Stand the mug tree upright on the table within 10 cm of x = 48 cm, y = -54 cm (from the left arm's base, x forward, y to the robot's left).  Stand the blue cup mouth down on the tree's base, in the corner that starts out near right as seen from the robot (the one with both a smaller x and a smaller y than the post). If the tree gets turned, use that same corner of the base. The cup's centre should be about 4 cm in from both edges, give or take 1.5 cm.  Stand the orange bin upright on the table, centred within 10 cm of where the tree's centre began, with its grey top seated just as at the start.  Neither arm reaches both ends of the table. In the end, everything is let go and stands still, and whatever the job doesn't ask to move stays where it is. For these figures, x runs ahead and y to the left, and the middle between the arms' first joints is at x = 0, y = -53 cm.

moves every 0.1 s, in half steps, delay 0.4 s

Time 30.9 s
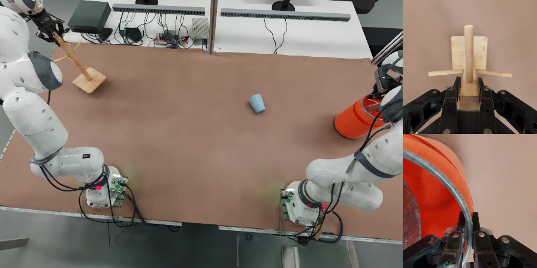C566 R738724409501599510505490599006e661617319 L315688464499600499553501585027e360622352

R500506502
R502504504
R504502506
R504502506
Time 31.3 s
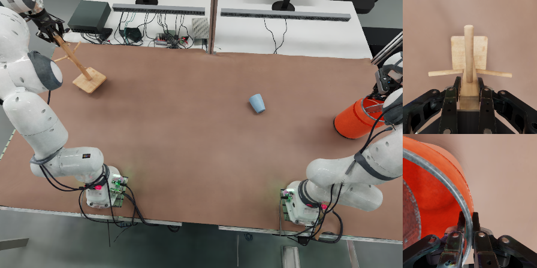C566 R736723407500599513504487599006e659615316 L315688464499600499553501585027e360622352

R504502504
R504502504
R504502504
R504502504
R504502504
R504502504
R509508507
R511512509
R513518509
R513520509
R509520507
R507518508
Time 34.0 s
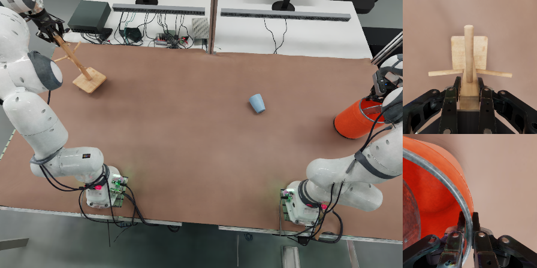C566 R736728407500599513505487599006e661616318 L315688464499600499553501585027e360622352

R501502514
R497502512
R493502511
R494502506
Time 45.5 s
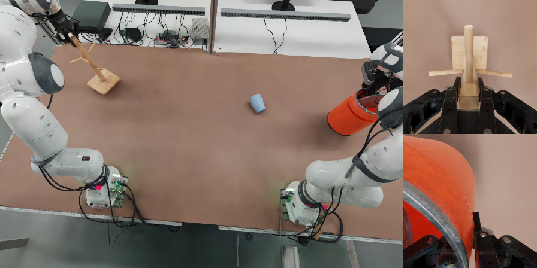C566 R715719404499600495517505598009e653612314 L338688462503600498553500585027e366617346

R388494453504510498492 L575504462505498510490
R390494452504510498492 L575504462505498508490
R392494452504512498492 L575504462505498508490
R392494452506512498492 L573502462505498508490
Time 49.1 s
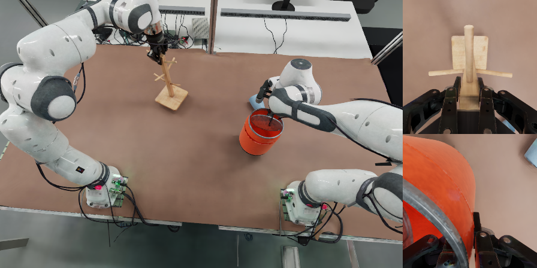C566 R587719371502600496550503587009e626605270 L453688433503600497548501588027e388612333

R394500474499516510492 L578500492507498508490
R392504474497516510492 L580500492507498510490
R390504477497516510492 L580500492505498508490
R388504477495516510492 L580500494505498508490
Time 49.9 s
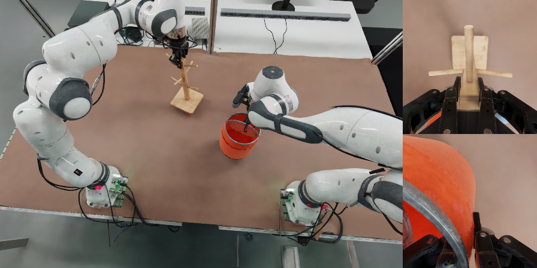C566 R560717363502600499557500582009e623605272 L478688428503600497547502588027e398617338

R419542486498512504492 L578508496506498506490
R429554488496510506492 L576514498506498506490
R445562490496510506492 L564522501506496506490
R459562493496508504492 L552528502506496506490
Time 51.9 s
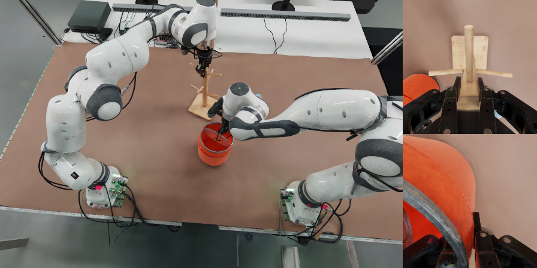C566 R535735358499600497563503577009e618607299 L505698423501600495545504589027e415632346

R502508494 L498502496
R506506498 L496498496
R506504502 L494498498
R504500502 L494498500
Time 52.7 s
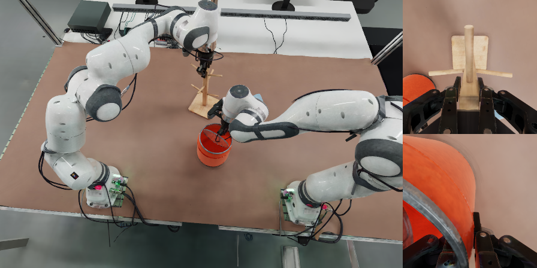C566 R534737357498600497565503576009e617607299 L506699423500600499545501589027e415631346

L496500502
hold
hold
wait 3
R500496502500500500540 L500500498500502500534
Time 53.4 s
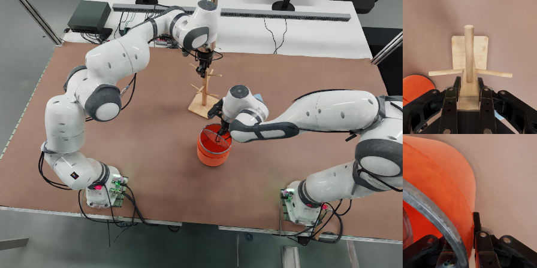C566 R534737357498600497565503576009e617607299 L506699423500600499544501590027e414631345

R500496502500500500540 L500500498500502500534
R500498502500500500540 L500500498500502500534
R502498500500500500532 L500502498500502500525
R504502498498500500519 L500508498500502500512
R506502498498500500506 L500512498
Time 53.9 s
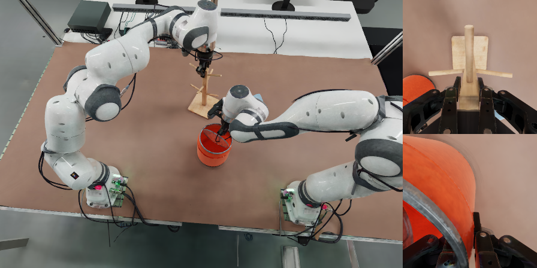C566 R534737357498600498565503576015e617607299 L505699424500600499544501590031e414631345

R506504496 L502512500
R504504496 L504508502
R504504496 L504502504
R504504496 L504500504
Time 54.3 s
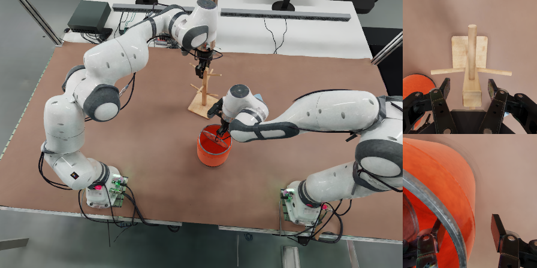C566 R533736357497600498565503576053e617607299 L505698423500600500544500590060e414630345

R504504496 L502498504
R504504496
R504502498
R504486498
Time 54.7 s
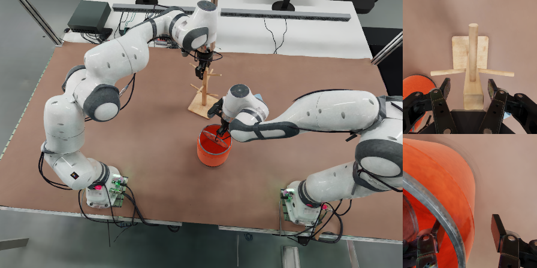C566 R534736357497600498565503576053e617607299 L505699423500600499545501589060e414630345

R502470500
R504444502
R504420504
R502402506
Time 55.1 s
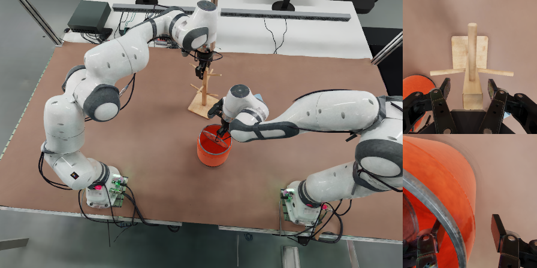C566 R534736357497600497565504576053e617607298 L505699423500600500545500589060e414630345

R501392508
R501390508
R503390508
R507394511
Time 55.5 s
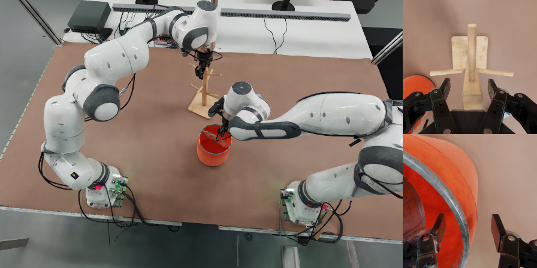C566 R534731356497600496565505576053e618606294 L505699423500600500545500589060e414630345

R513398517500502498500
R529418532498506496505
R542438545498510496505
R553476556496514496509
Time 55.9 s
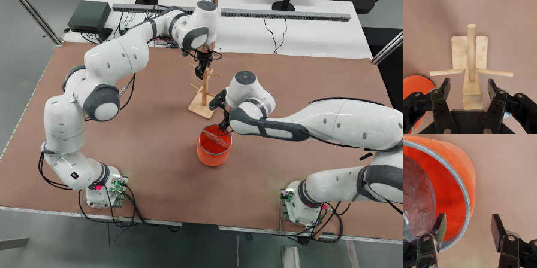C566 R535716356497600497565504576053e620605284 L505699423500600500545500589060e414630345

R559504566496514496500
R564526569496514496507
R566540569496514494500
R566550569496514494507
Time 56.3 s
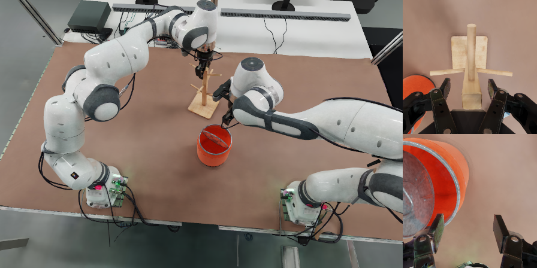C566 R539704360498600498568503574058e621605279 L505699424500600500545500589060e414630345

R564556573496514494500
R562558577498512494507 L502488500
R561558582498512494500 L502474500
R561558582498512494506 L500448498
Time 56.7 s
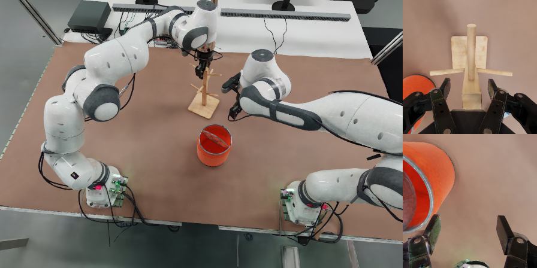C566 R548705368499600496573504568065e622604281 L505699424500600500545500589060e414630345

R561558582497512492500 L500430496
R561558582499514492506 L503416490
R559556582500514494500 L511412481496502502500
R557554582500516494505 L523432458496504502500
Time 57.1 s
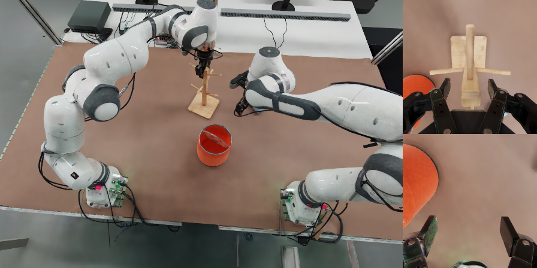C566 R558712376500600493578505562072e622604286 L505697424501600500545499589060e414630345

R557554584500516494500 L535454439496506502500
R557554584497518492500 L544488424496508502500
R555554586497518492500 L543512412494508504500
R553554588498518494500 L539524409494506504500
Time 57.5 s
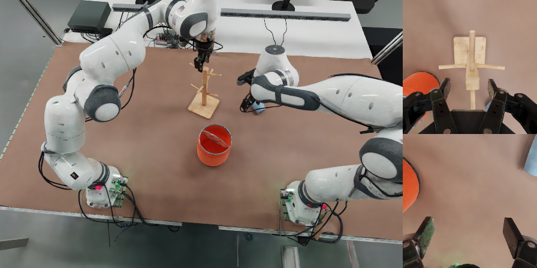C566 R568718384501600492582504557079e623605294 L504684423500600500545500589060e415631345

R553556590498518494500 L533528405494504504500
R555558590498518494500 L529530403494504504500
R555560590497518492500 L526526402496504504500
R553566588500518494500 L524522400496504504495
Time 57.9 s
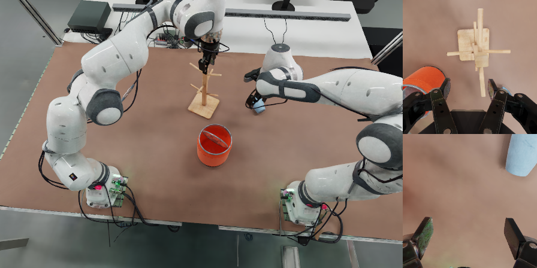C566 R578724392502599490586503551080e625606302 L511680413500600499550501586060e418631342

R551572584500518494500 L524520400496504502495
R542582575500516494500 L522520400498504502495
R537590567500514494500 L522522400498504502500
R522588554500510494500 L522522400498502502500
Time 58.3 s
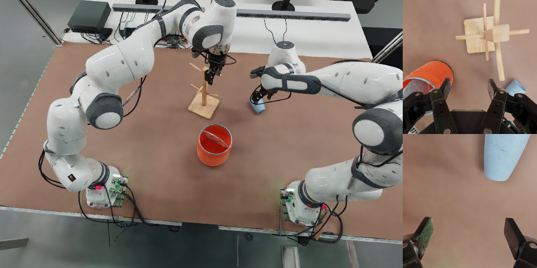C566 R587730401503599488589503545080e628609311 L517685401497600496555505584060e420630339

R511584543500506494500 L522522400498502502500
R503562534502504496500 L522522400496504502500
R498542530502504496500 L522522402
R498526528504504494500 L522522402496504502500
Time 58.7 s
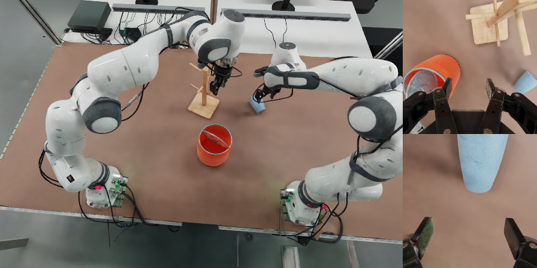C566 R595739409503599487592502539080e630613320 L523688388496600494559507581055e421629335

R500518526504504494500 L523522408
R500516526504504494500 L514518429498500500500
R500518524502502494500 L511520441498500500500
R498518520 L508524451
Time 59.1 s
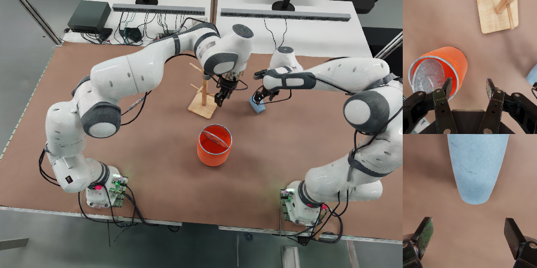C566 R595746410503599486592503538080e631616325 L528691375494600493562509578055e422628332

R495518514 L507524455
R495512508 L507524457498498500500
R496504502 L505520461
L503520468
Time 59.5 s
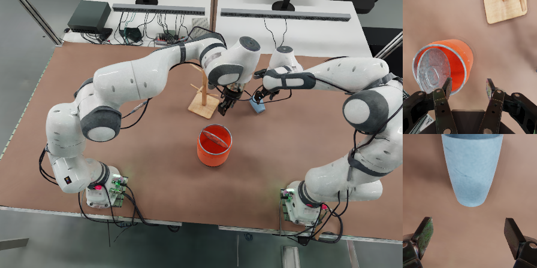C566 R596746412505599487593501538080e631616326 L531694366493599492565510575055e424628329

R502494496 L502522474
R502492496 L502524478
R504494494 L500524478
R504494494 L502524478
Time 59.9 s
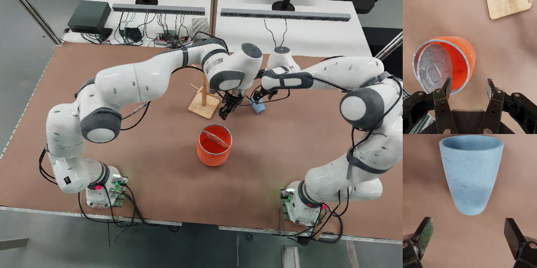C566 R595749414505599486593500537080e631618330 L532697362492599492566511574055e424628328

R504494494 L500520478
R504494494 L500514480
R504494494 L501510482
R504494494 L501506482
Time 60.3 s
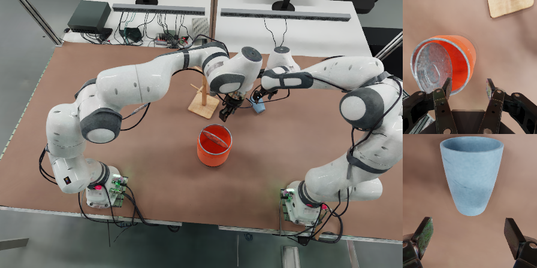C566 R595749414505599486593500537080e631618330 L533699361492599492566511574055e424628328

R506496494 L501506482
R506498494 L501506482
R505500492 L499504484
R503500492 L497502488
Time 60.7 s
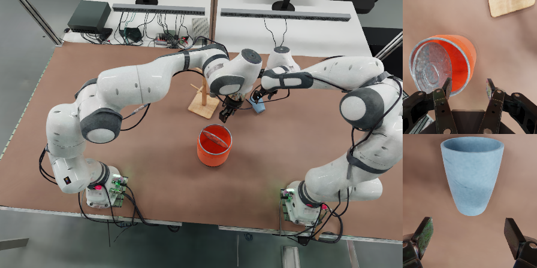C566 R595749414505599487593500537080e631618330 L533701361492599492566511574055e424628328

R504500494 L495498492
R504500496 L494494496
L494492496
L496494498
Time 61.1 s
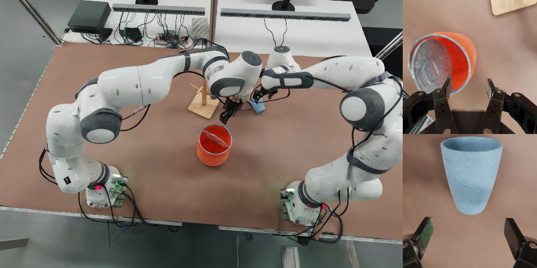C566 R595748414505599487593500537080e631618329 L533702359493599492565511575055e424628328

L496498498
L498500500
hold
L500502504
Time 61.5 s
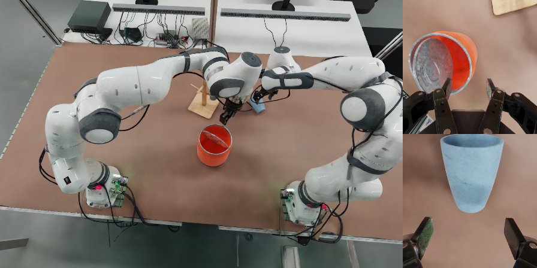C566 R595748413506599486593500537080e631618329 L533701358493599492565511576055e424628328

L500502504
L502502504
hold
hold
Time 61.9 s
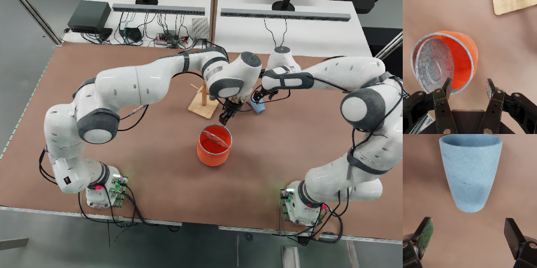C566 R596748413506599486593500537080e631618329 L533701358493599492565511576055e423627327

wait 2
R498508498506500504500 L502514500
R500516496510500505500 L504526500
R502526494517500507500 L504550500
R505534488521500508500 L504568498
R509542483527500510500 L504582498
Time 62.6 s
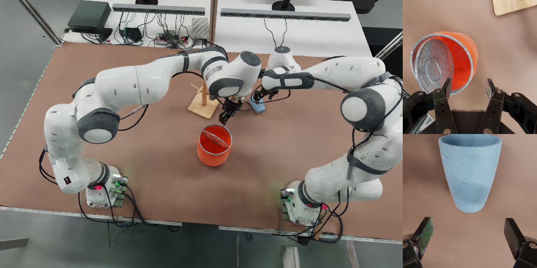C566 R596748413506599487593500537080e631618328 L532701358493599492564511576055e423627327

R513546481531500512500 L504590498
R515548481533500511500 L502590498
R517548481533500511500 L502590500
R515546489531500510500 L502586500
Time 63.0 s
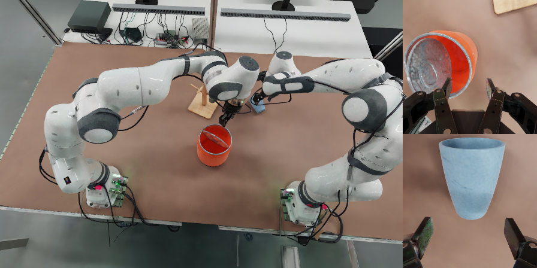C566 R595753413502600494593501537080e631617327 L533707358493599492564511576055e423627328

R510542495529502508500 L502582500
R502540506525502506500 L502570500
R493540513521502506500 L502560500
R483540519517502507500 L502548500
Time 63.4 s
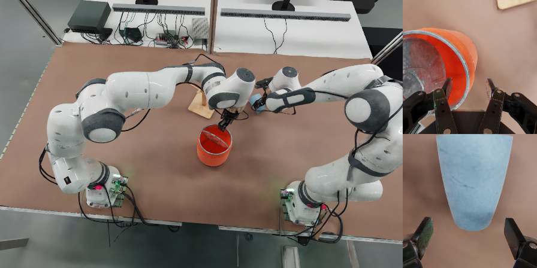C566 R596761411495599510593501538080e632616326 L533721358493599491564511576055e425629329

R482542523513502507500 L504540500
R482538525508500505500 L504530502
R486534527 L504524502
R486528529 L504520502
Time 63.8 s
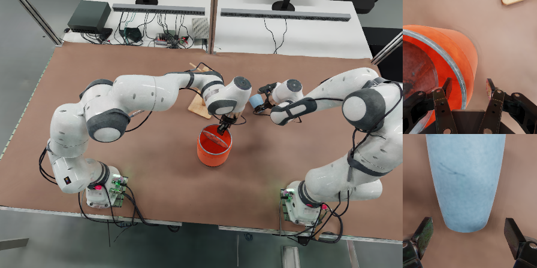C566 R598765410492597523593499538080e632617327 L533732358493599490564512576055e426631330

R487524535 L504518502
R489520533 L504514502
R488518529 L504510502
R490518525502502500460 L506508502504504502460
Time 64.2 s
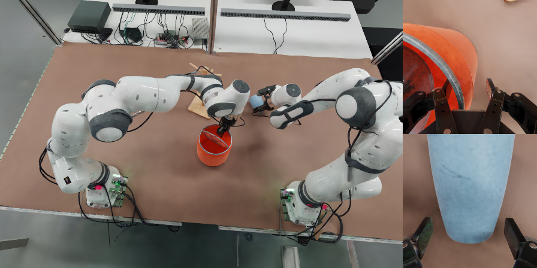C566 R597768411489596526593500538080e630619330 L533736358493599490564512576055e427632331

R492518523502502500460 L506506502504504502460
R492518523502502500460 L506506502504504502460
R492518523502502500460 L504506502504504502463
R492516521502500500460 L504506504504502502478
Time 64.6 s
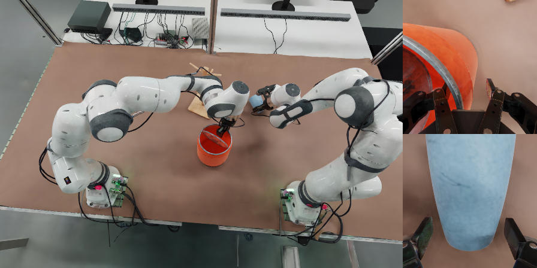C566 R596769412489596526593500538080e629620331 L533738358493599490564512576054e427633331

R493516517500500502460 L502508502502502502487
R495516512 L500506498500500502492
R500500500500500500490 L500500500500500500492
L500500500500500500492
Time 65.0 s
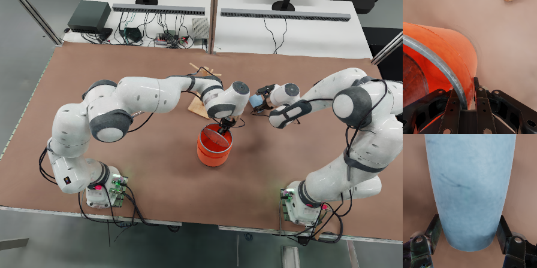C566 R596769413490596527593499537062e628620332 L533738358494599491564511576011e427633331

R500498498
hold
R500490500 L498486500
R500482500 L496472498500500502492
R502470502 L496446498502500500493
R502456502 L496422500504500498493
R504452498 L496410502506500496493
R510452493 L492408503506500498492
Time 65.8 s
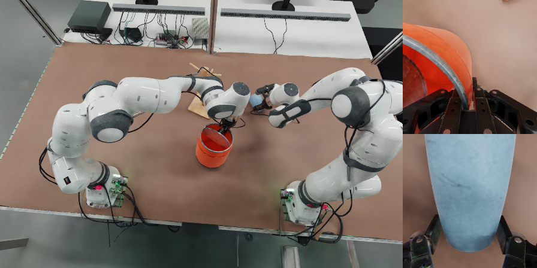C566 R596769414490596528593499537062e628621332 L533738358494599492565510575008e427633330

R513452489 L488414501506498498492
R515454487 L486424499
R515456485 L486434499
R515462483 L484446499
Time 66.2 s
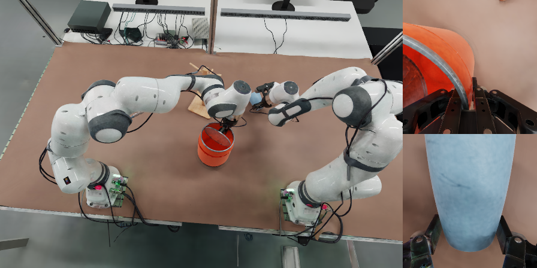C566 R594767417489595528593500537062e629620332 L535733358495600493565508575008e427632330

R515460483 L486444499504498500492
R515458483 L486438499
R515460483 L486440499
R515464483 L486446497
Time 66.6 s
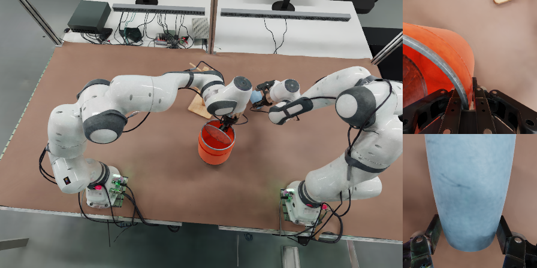C566 R594765418488595529593500537062e630619331 L535727358497600495566506575008e425629328

R517468481 L484452499
R515470481 L486458499
R514472479 L486462499
R514472479 L486462499
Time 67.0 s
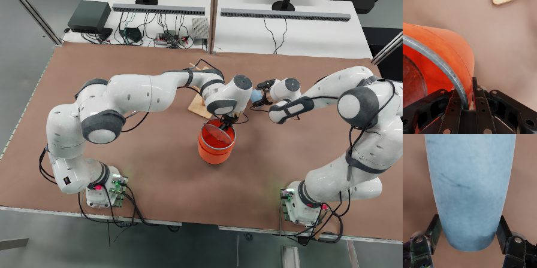C566 R594763418488595529593500536062e631619330 L535725358497600495566505575008e424628328

R515472483 L488464499
R513476483 L490474499
R509484485 L494486498
R505492490
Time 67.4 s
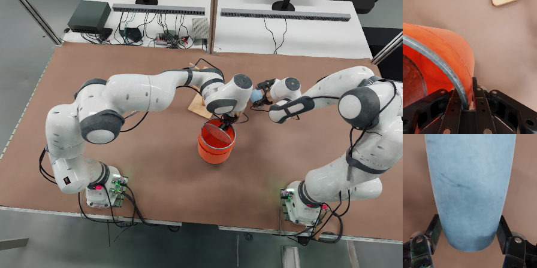C566 R594762418489595528593500536062e631618329 L535723358497600496566505575008e424628327

R502498496 L498510498
L498512498
R496504506 L500510500
R496504506 L504506502
